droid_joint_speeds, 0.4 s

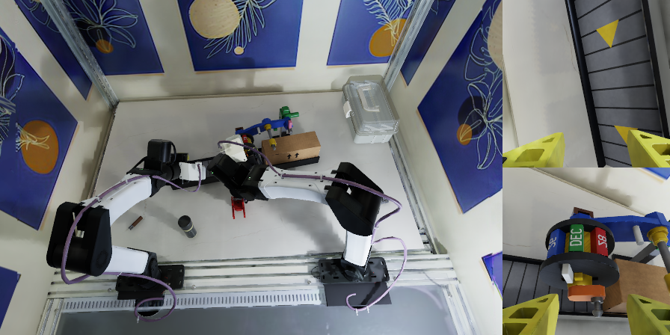R joints 61 102 71 -16 53 19, 332 8 176, 89 -5 -45, 13 -93 35, 45. L joints -13 78 40 -9 6 83, 346 210 101, 62 -25 -74, -76 3 -65, 40. Camera -196 -23 941, 53 1 -85, -3 -100 -3

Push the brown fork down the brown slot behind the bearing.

[0.00, 0.00, 0.00, 0.00, 0.00, 0.00, 0.52, -0.02, 0.07, 0.25, -0.69, -0.35, -0.38, 0.58]
